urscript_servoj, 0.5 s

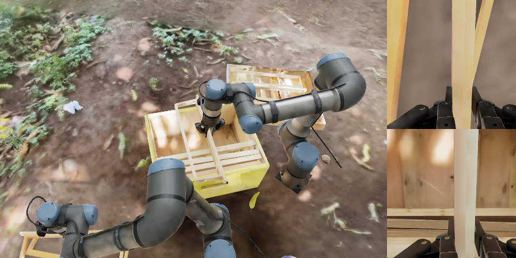R joints -37 -81 -106 -80 87 84, 377 -50 276, 7 0 -100, -54 -84 -3, 23. L joints -44 -114 -99 -54 85 -1, 538 632 67, 9 -4 -100, 71 -70 9, 23. Camera -124 580 1349, 42 -44 -79, -73 -69 0
servoj([-0.6528, -1.4160, -1.8586, -1.4000, 1.5182, 1.4726]) # right
rq_move(187) # right
servoj([-0.7697, -1.9951, -1.7338, -0.9454, 1.4811, -0.0115]) # left
rq_move(189) # left

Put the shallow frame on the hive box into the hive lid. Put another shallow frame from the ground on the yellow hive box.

servoj([-0.8794, -1.3207, -1.8159, -1.5299, 1.5373, 1.5429]) # right
rq_move(255) # right
servoj([-0.8510, -1.7422, -1.7974, -1.1196, 1.4852, 0.1494]) # left
rq_move(255) # left
